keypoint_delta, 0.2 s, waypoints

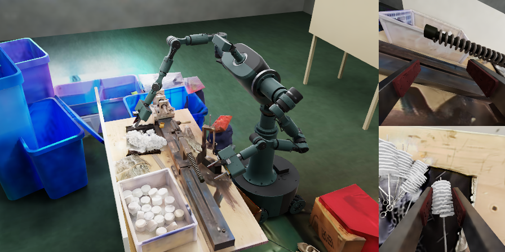R -349 1211 1795, -50 83 -24, -43 0 90, 24. L 118 1127 1239, -88 37 -31, -42 -29 86, 63. Camera 1268, 0 56 83, 100 0 0

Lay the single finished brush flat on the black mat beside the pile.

R500504500494499510504498491 L500500500502501496498499504
